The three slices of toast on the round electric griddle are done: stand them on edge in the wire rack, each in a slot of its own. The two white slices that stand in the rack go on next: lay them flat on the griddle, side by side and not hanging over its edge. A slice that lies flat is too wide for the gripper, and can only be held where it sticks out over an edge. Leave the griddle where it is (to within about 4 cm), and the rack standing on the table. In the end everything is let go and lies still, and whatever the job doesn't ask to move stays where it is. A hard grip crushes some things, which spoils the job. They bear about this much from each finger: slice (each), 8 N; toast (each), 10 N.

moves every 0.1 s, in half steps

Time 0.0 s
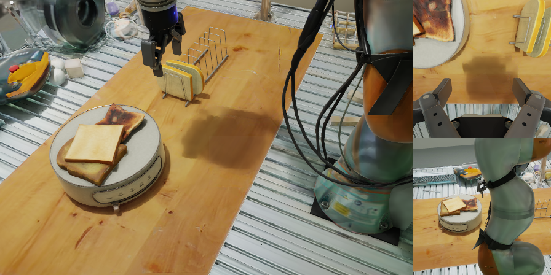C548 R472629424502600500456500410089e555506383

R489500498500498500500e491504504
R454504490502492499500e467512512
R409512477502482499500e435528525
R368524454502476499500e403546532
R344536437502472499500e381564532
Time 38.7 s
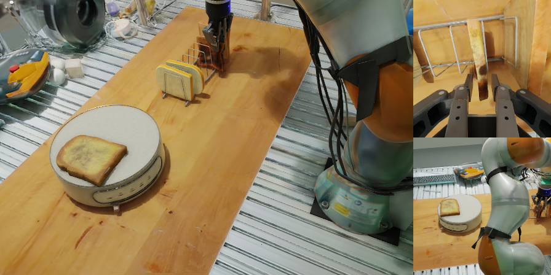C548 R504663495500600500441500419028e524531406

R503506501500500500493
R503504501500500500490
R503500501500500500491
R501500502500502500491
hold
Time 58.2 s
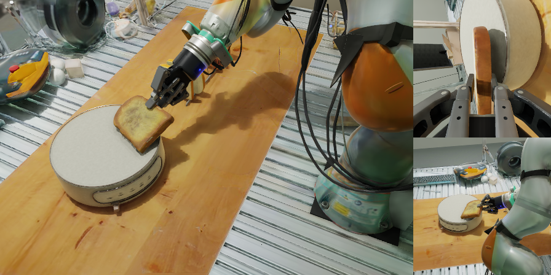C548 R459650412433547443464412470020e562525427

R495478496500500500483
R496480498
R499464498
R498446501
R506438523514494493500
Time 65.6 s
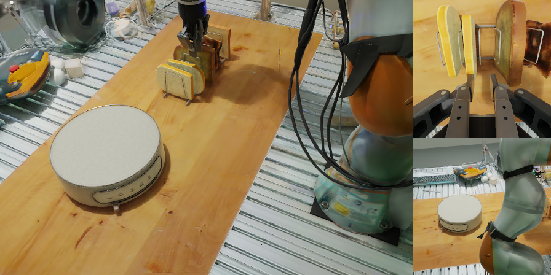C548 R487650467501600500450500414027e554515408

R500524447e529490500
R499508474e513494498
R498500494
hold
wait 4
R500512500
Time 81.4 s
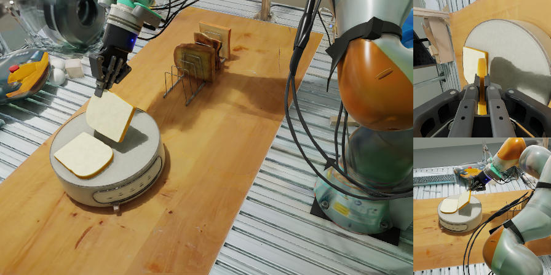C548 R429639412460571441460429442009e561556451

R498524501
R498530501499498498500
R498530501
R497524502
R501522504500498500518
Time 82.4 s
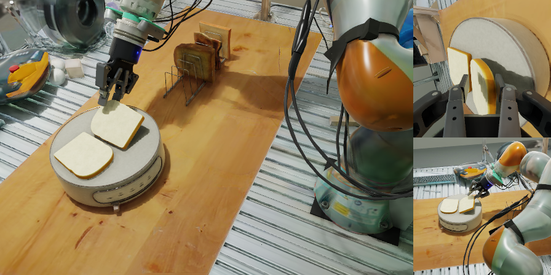C548 R430650415462571440460430441042e560562454

R508522516
R512526518
R511524517
R512512521
R515502526
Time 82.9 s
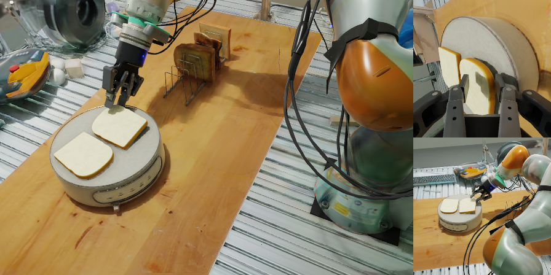C548 R433655418463571440460429441042e561564455

R515498526
R513478527
R516456528
R523426545501502502540
R532406558501502502540
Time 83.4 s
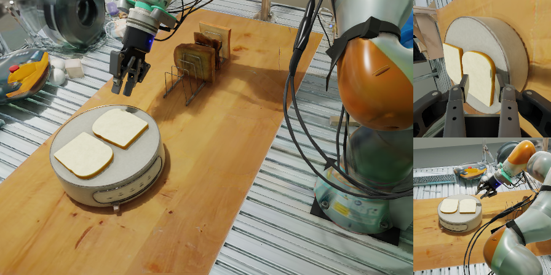C548 R439646425463571439460429442048e566561455

R536398567501502502540
R533398567502502503535
R517436544502502503523
R503474519502502503512
R500496500
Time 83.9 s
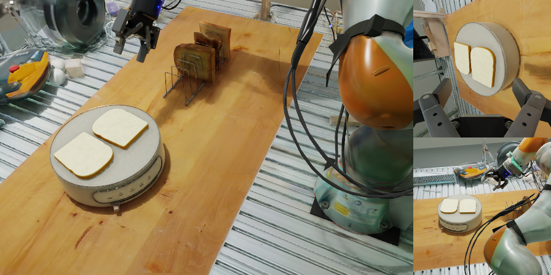C548 R444631435462571440460429442089e571556453

hold
R499496503
R499496503
R499496503
hold
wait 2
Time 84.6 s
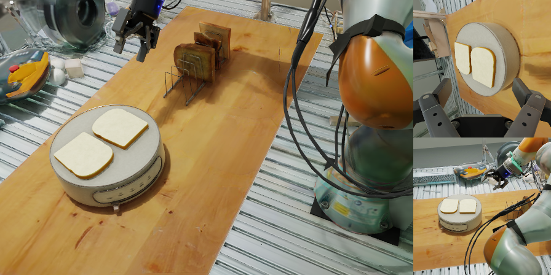C548 R444631435462570440460429442089e571556453

hold
hold
hold
hold
hold
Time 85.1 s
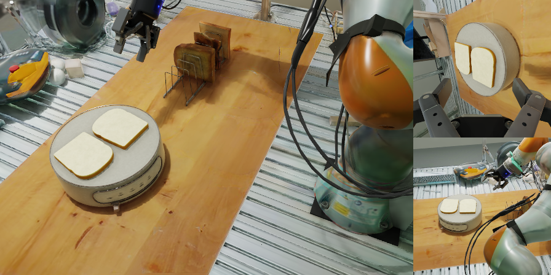C548 R444631435462570440460429442089e571556453

hold
hold
hold
hold
hold
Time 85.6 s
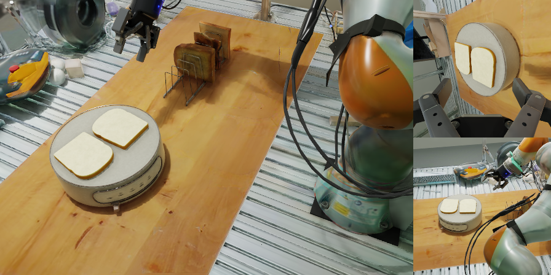C548 R444631435462570440460429442089e571556453

done
